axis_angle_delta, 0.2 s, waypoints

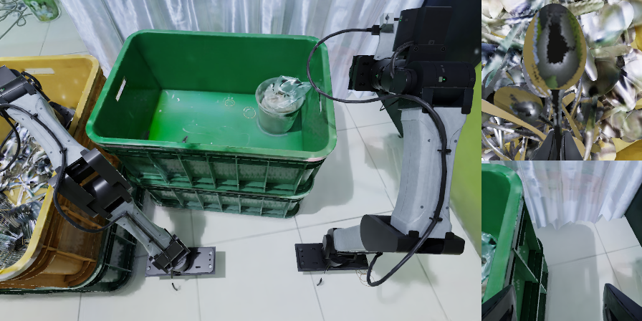R 330 -254 522, 78 -6 -62, -8 -100 0, 59. L 327 536 336, 30 25 -92, 91 -38 19, 6. Camera -120 33 941, 48 0 -87, -3 -100 -2

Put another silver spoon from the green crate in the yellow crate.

right position: 0.0 0.0 0.0; rotation: 0.35 -0.91 0.21 0.1; gripper: 6.0
left position: 0.2 0.3 -3.2; rotation: -0.30 0.95 -0.01 3.8; gripper: 0.0
